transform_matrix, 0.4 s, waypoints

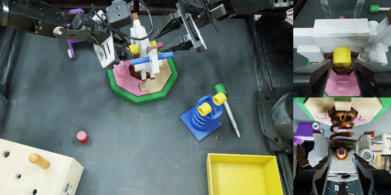R 177 -72 147, -23 84 -49, -96 -28 -4, 40. L 155 10 134, 22 -70 -67, -96 -27 -4, 28. Camera -261 -11 699, 44 -4 -90, 1 -100 5
right matrix: 0.169 -0.960 -0.225 0.177 -0.466 -0.279 0.840 -0.072 -0.869 -0.037 -0.494 0.147; gripper: 0.040
left matrix: 0.151 -0.963 0.224 0.155 -0.658 -0.267 -0.704 0.010 0.737 -0.041 -0.674 0.134; gripper: 0.028

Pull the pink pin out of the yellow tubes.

right matrix: 0.150 -0.964 -0.222 0.176 -0.479 -0.267 0.836 -0.074 -0.865 -0.019 -0.501 0.142
left matrix: 0.151 -0.963 0.224 0.155 -0.659 -0.267 -0.704 0.010 0.737 -0.042 -0.674 0.134; gripper: 0.000
